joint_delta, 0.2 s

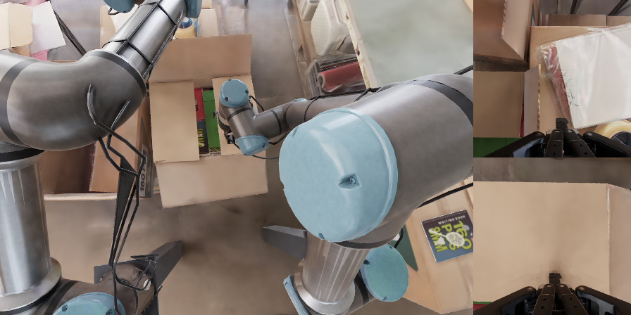R joints 105 -55 119 -154 -90 -76, 460 -44 313, -1 0 -100, -100 -1 1, 0. L joints 70 -37 57 -109 -90 70, 805 156 442, 0 0 -100, 100 1 0, 0. Camera 168 46 1150, 23 -13 -97, -15 -98 10

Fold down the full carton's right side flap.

R474430543529522472499 L500500500500500500499
